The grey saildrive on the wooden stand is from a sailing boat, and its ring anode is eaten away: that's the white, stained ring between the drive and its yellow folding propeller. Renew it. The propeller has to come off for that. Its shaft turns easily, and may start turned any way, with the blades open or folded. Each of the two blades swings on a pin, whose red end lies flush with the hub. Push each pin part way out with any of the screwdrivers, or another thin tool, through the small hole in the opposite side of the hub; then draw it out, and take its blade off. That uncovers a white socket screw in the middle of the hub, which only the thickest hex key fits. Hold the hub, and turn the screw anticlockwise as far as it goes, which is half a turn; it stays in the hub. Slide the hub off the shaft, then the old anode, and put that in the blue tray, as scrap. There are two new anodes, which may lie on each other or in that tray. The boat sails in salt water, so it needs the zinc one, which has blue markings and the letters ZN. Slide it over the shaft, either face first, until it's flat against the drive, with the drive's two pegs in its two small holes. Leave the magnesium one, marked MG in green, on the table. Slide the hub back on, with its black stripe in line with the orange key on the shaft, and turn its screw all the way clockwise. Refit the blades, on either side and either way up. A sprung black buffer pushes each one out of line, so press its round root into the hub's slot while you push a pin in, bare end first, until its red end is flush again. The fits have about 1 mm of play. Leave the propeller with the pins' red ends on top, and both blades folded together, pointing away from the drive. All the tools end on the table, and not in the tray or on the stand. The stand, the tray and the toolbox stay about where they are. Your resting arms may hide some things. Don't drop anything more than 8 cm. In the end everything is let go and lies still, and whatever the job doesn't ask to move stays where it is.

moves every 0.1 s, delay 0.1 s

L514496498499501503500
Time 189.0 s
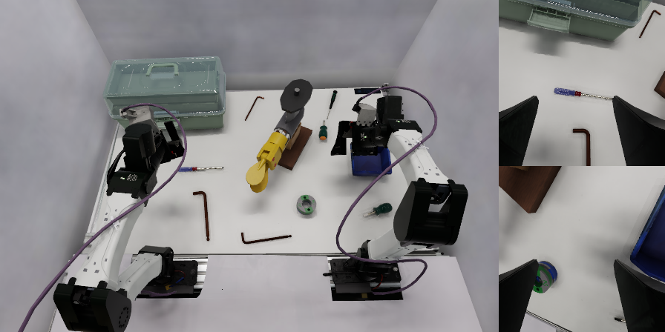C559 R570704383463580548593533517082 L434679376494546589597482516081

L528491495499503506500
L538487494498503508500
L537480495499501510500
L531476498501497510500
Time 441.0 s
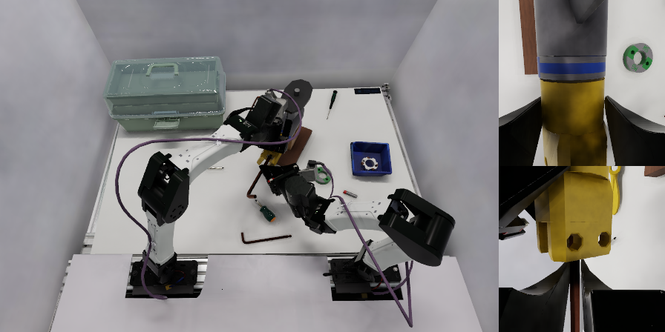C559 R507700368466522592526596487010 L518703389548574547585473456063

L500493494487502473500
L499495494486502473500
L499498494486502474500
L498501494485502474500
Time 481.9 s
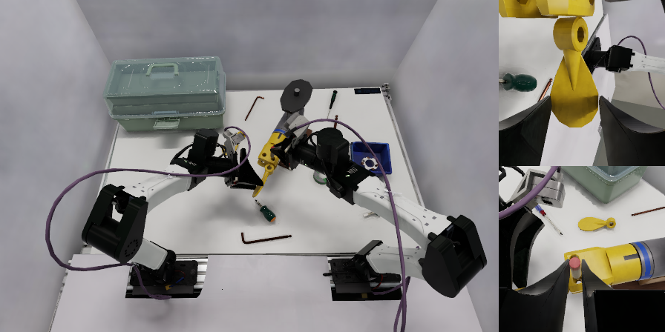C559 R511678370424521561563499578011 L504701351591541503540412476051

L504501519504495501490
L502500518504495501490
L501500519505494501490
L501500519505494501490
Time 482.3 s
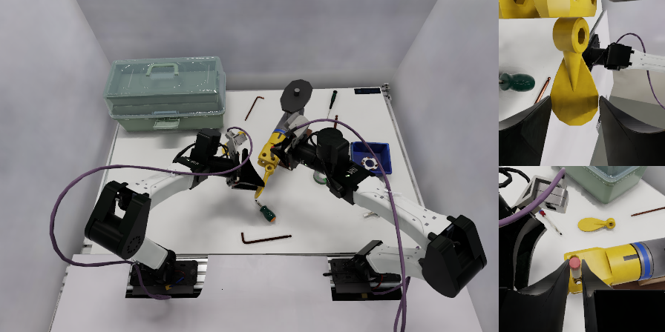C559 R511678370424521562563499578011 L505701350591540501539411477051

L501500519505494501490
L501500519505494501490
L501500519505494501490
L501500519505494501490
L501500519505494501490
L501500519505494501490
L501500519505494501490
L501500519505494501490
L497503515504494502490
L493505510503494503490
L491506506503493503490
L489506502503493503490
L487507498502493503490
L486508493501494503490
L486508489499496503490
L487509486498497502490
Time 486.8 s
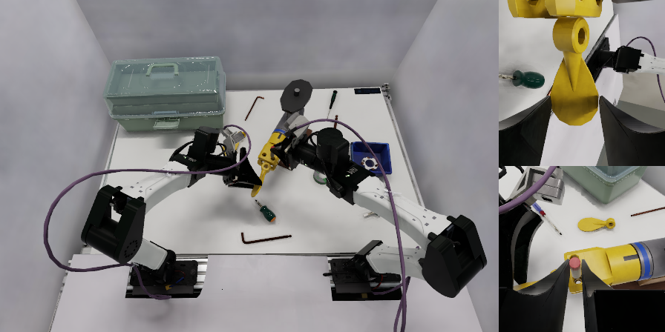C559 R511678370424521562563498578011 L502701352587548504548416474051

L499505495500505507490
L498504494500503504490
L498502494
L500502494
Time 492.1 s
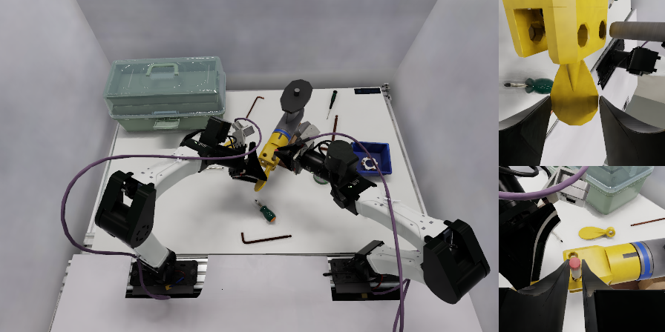C559 R514680368421507561561499579011 L505703357582557502554422470051

R499503499 L503499509
R499503499 L502499507
R499503500 L502499505
R499502500 L501499504
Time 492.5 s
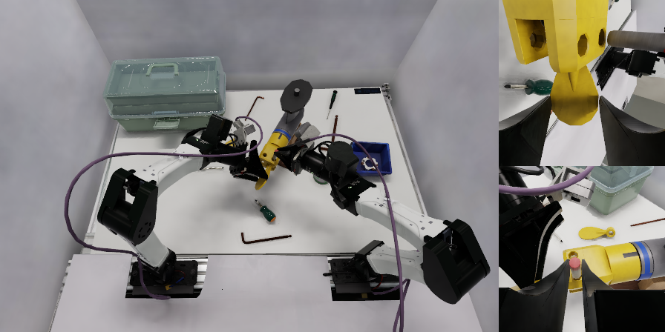C559 R514680368421507561561499579011 L506703358582557501555422470051

R499502500 L501499504
R499503500 L501499504
R499503500 L502499504
R499503500 L502499503
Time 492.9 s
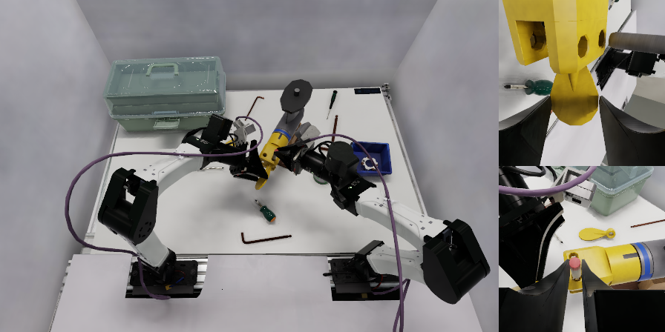C559 R514680368421506561561499579011 L506703358582557501555422471051

R499503500 L501500503
R500502500 L501499503
L501499503
L501499503
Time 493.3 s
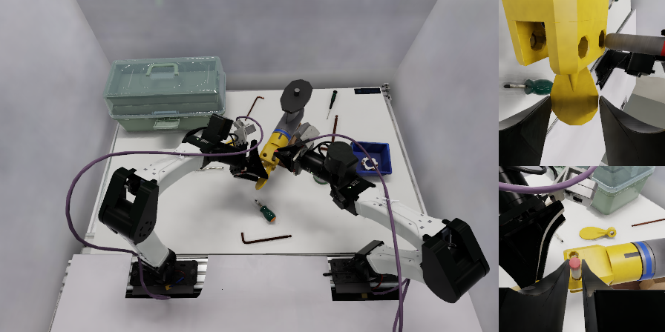C559 R514681368421507561561499579011 L506703358582557500555422471051

L501499503
R501501501 L501499503
R501503501 L501499503
R501503501 L501499503
R502502501 L501499503
R502500502 L501499503
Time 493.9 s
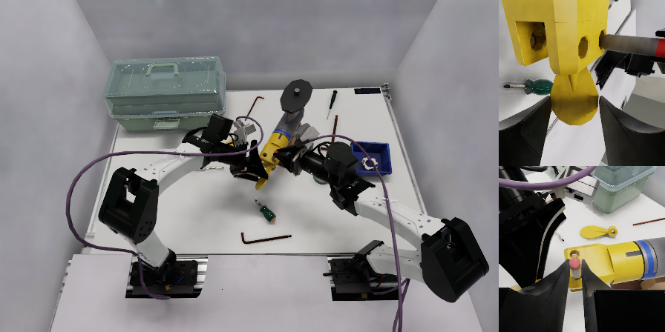C559 R514682368421508560560499580011 L506703358582557500555421471051

R502498502 L501499503
R500500501501500501490 L501499503
R499502500 L501499503
R499502500 L501499503
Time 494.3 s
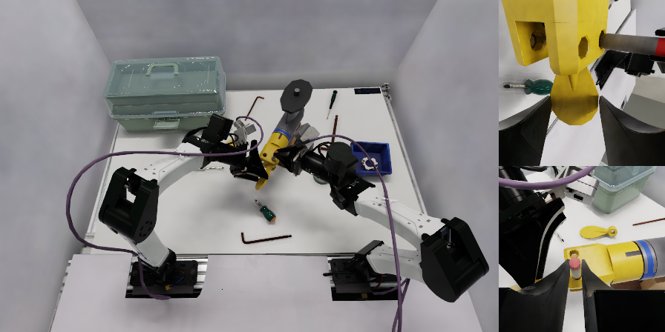C559 R514682368421507560560499580011 L506703358582557500555421471051

L501499503
L501499503
L501499503
R499503500 L501499503
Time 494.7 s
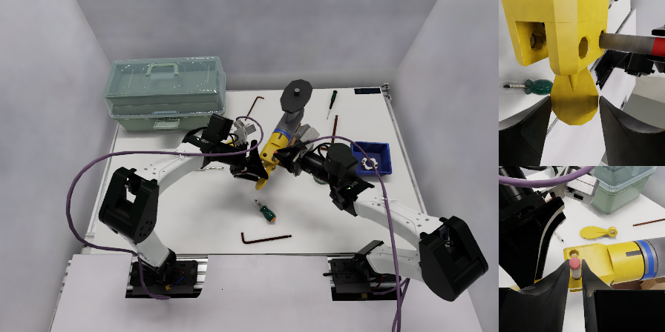C559 R514682368420506560560499580011 L506703358582557500555421471051

R499505500 L501499503
R499505500 L501499503
R499503500 L501499503
R499502500 L501499503
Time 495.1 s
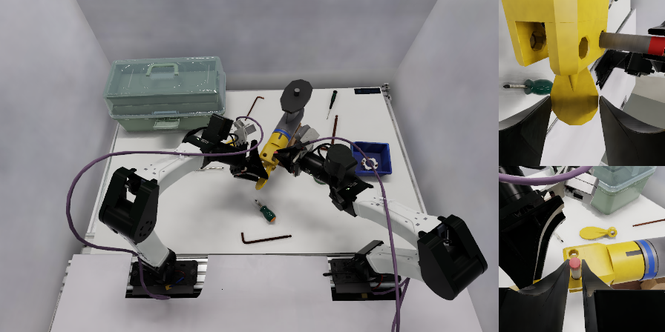C559 R514683368421506560560499580011 L506703358582557500555421471051

R499502500 L501499503
R499502499 L501499503
R498502499 L501499503
R498506499 L501499503
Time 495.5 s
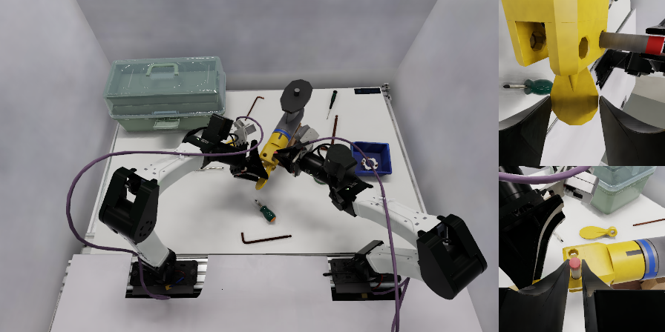C559 R513683368421506560560499580011 L506703358582557500555421471051

R498510501 L501499503
R499513501 L501499503
R498511502 L501499503
R499508501 L501499503
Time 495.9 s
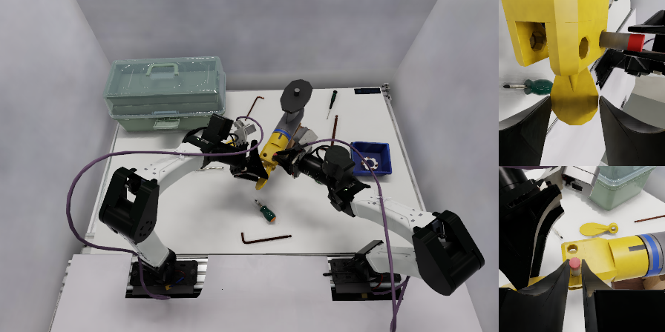C559 R513687369421506560561499580011 L506703358582557500555421471051

R499509501 L501499503
R499510501 L501499503
R498513501 L500499503
R498512501 L500499503
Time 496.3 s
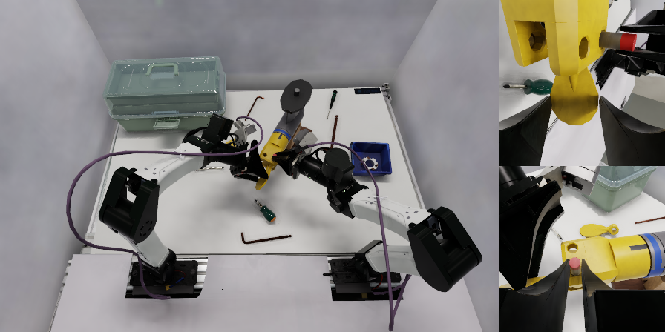C559 R513689369421506560560500580011 L506703358582557500554421471051

R500505501 L500499503
L500499503
L500499503
L500499503
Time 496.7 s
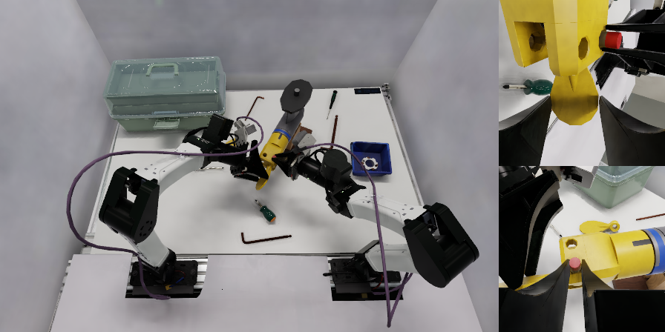C559 R513690369421506560561500580011 L506703358582557500554421471051

L500499503
L500499503
L500499503
L500499503
L500499503
L500499503
L500499503
L500499503
R500501500500500499516 L500499503
R500501500500500499516 L500499503
R500501500500500500514 L500499502
L500499503
L500499503
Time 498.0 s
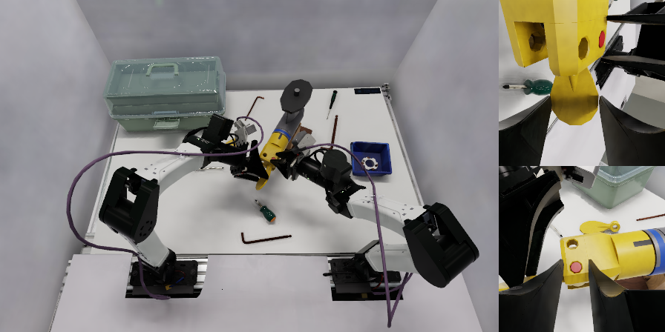C559 R513690369420506560560499580026 L506703358582557500554421471051

L500499503
L500499503
L500499503
L500499503
L500499503
L500499503
R503488500 L500499503
R505475500 L500499503
R505476499 L500499503
R503476500 L500499503
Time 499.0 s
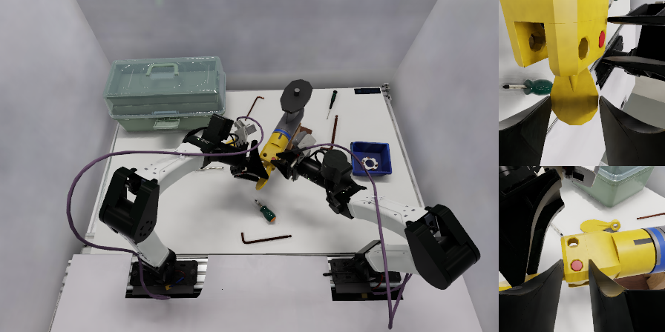C559 R513689368420507560560500580026 L506703358582557500554421471051

R502481502 L500499503
R501486503 L500499503
R500484503 L500499503
R500482504 L500499503
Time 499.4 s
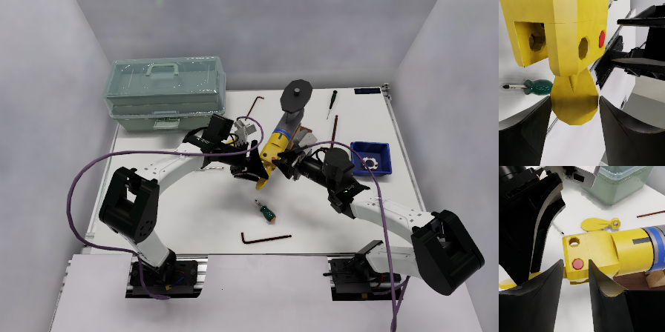C559 R514689368421509560561500580026 L506703358582557500554421471051

R500482503 L500499503
R500486501 L500499503
R499493499 L500499503
R499499498 L500499503
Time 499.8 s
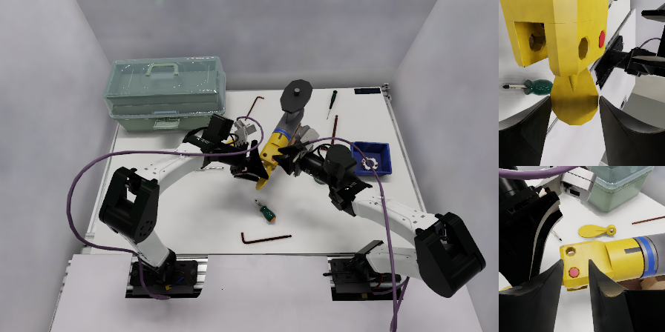C559 R514684369421506561561499579026 L506703358582557500554421471051

R499501499 L500499503
L500499503
L500499503
L500499503
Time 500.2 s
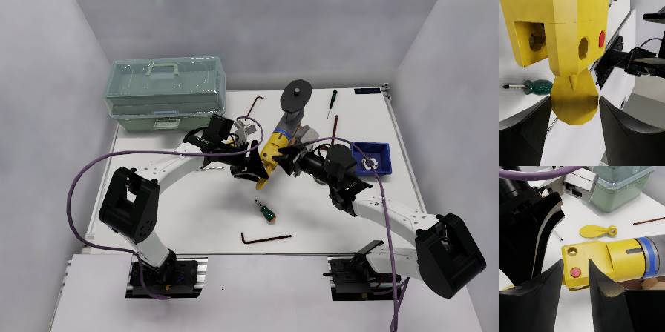C559 R514684368420506560560500580026 L506703358582557500554421471051

L500499503
R510492494499500498514 L500499502
R520483488498500496514 L500500500500500500490
R529486486494500491510 L497503500499500499490
R531496486492499486500 L495506499498499498490
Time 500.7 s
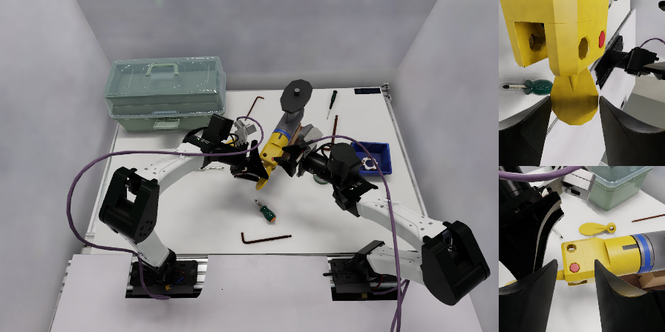C559 R519678367421507561561499579039 L506703358582557500554421471051

R530521489485497480500 L495505498496500494490
R529543490480497475500 L495505498494500491490
R530551489477496473500 L494504498493500489490
R530550488477496472500 L494503497492500488490
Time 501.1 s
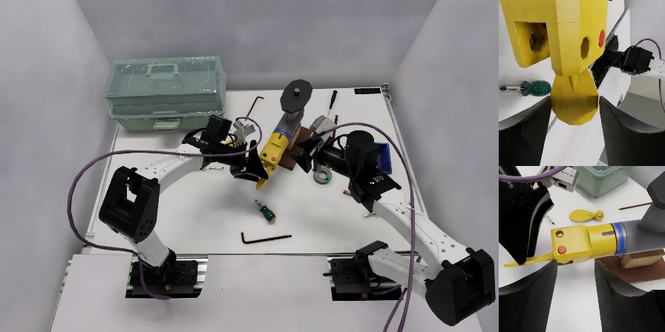C559 R528678366424525560561496579039 L506703358586551498549417473051

R532548487478495472500 L498501499495499492490
R533547486478495473500 L501499500497499497490
R534546484478495473500
R534544484478495474500
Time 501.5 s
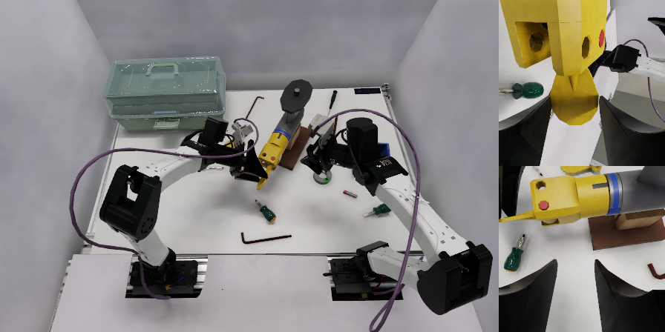C559 R537687366433552553559495580039 L507702358589546497544413476051

R535541484479495474500 L500500501500500500531
R537540485480497473500 L500500501500500500531
R539538485480497472500 L500500501500500500529
R540537485480497472500 L497503493496501501500
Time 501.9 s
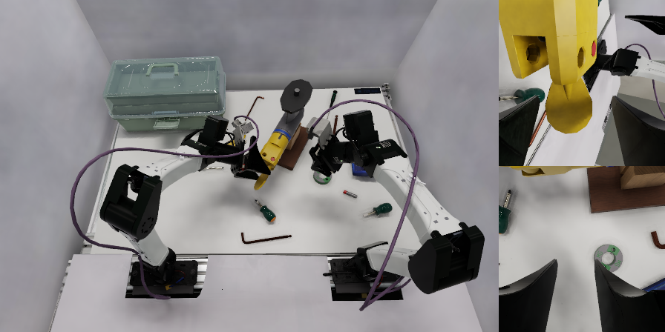C559 R544694365443571542556496583039 L508701360589545500543414472080

R542536486480497472500 L495507489493501502500
R543535485481498472500 L495507488492501503500
R543534484481497472500 L494500490495502501500
R543531484481497472500 L494491492498502500500
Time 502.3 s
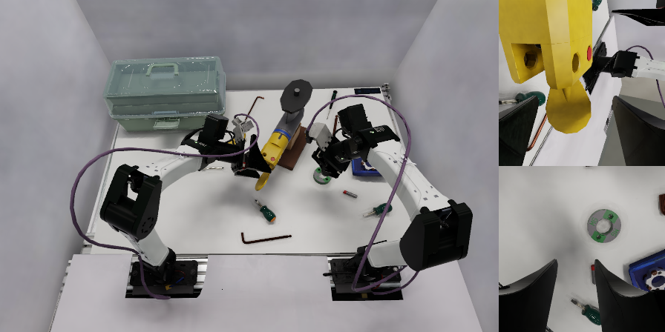C559 R554704364464589527553496585039 L508701360589545500543414473081

R543529485480497472500 L484484494
R544528485480498472500 L475477494501503498500
R542529485481498473500 L468480496501503500500
R541530484482498474500 L466484496501503502500
